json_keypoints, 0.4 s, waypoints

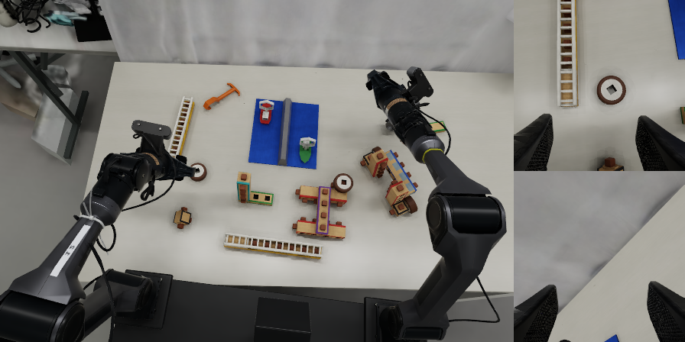R 572 -236 190, 87 13 -48, -26 -70 -67, 67. L 289 266 190, 50 -5 -87, -11 -99 0, 62. Camera -38 35 950, 39 3 -92, 11 -99 2
{"right": {"points": [467.9, -252.4, 247.5, 583.2, -206.0, 218.7, 560.4, -266.6, 160.9]}, "left": {"points": [228.8, 271.6, 293.6, 284.3, 224.9, 189.5, 293.0, 306.7, 189.9]}}

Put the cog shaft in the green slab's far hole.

{"right": {"points": [426.5, -350.6, 136.4, 539.7, -308.3, 94.6, 500.4, -356.9, 32.3]}, "left": {"points": [228.9, 271.5, 293.5, 284.4, 224.5, 189.4, 293.1, 307.0, 189.9]}}
